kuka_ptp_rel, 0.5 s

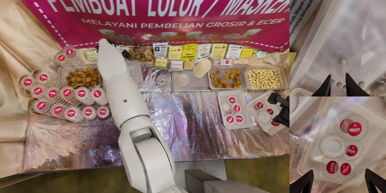R joints 13 -17 11 110 87 -53 93, 378 -238 97, 6 -12 -99, 79 -60 12, 74. L joints 27 20 7 -44 -71 19 74, 612 515 36, 0 2 -100, -78 -63 -1, 21. Torso joints -168. Base. Camera 272 394 775, 28 -4 -96, -3 -100 3

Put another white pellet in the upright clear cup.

R: GRIP(74.6)
L: PTP_REL {A1 0.31, A2 -0.37, A3 -0.07, A4 0.94, A5 0.16, A6 -0.18, A7 -0.60}
L: GRIP(20.4)
